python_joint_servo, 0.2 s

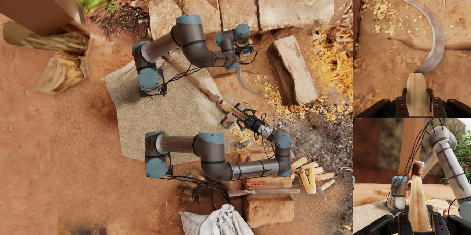R joints 88 -47 66 -25 -54 -4, 464 28 319, -79 61 -8, 60 79 12, 33. L joints 98 -53 110 -154 -107 267, 589 392 23, 16 -27 -95, -98 -19 -11, 37. Camera 137 36 2050, 0 -1 -100, 100 -8 0
right.servo_j([1.536, -0.820, 1.152, -0.430, -0.941, -0.063])
right.gripper.move(0.033)
left.servo_j([1.713, -0.920, 1.913, -2.693, -1.868, 4.667])
left.gripper.move(0.037)

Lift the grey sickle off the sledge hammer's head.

right.gripper.move(0.000)
left.servo_j([1.723, -1.002, 2.019, -2.819, -1.947, 4.515])
left.gripper.move(0.000)
